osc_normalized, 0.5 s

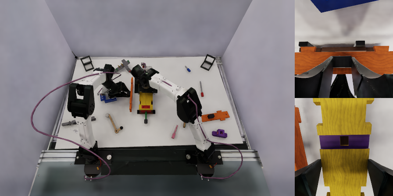R 384 12 90, 47 -1 -88, -2 -100 0, 84. L 386 138 60, 0 -43 -90, 100 -1 1, 34. Camera -184 -1 961, 51 1 -86, 0 -100 -1

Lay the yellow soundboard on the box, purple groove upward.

[0.000, 0.000, 0.000, 0.000, 0.000, 0.000, 0.08, -0.012, -0.114, -0.049, -0.031, 0.007, -0.009, 1.00]
